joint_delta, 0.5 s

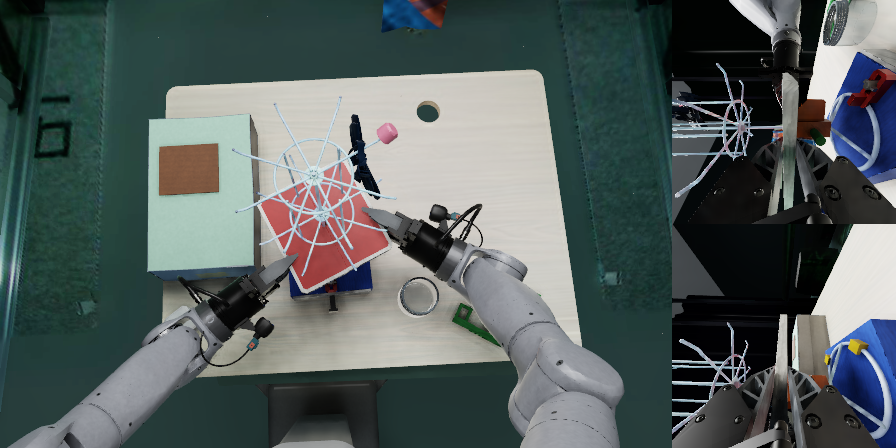R joints -69 -63 27 -32 105 26 67, 408 -106 161, 54 84 -2, 1 -3 -100, 12. L joints 86 -62 -34 -56 74 -12 55, 338 29 156, 61 -80 2, 1 -2 -100, 12. Camera 149 -38 1163, 23 -1 -97, -5 -100 0

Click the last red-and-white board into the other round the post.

R500500501500498501500521 L500499500500501500500521
